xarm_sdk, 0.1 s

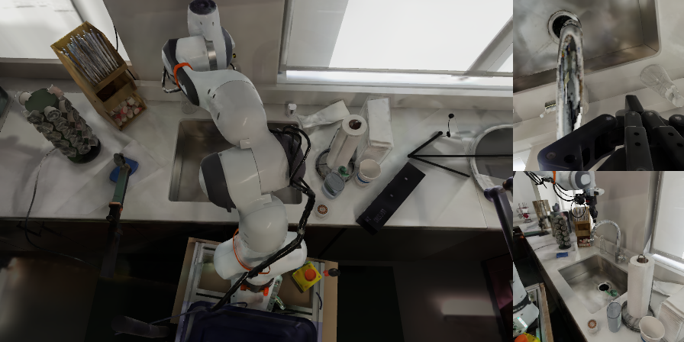R 558 285 369, 10 10 -99, 9 99 11, 0. Camera -188 -7 1278, 43 6 -90, 18 -98 2
arm.set_servo_cartesian([557.8, 284.6, 369.2, 173.7, 5.3, 174.0])
arm.set_gripper_position(0)

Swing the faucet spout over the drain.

arm.set_servo_cartesian([555.7, 272.0, 366.3, 175.0, 8.1, 175.1])
arm.set_gripper_position(4)
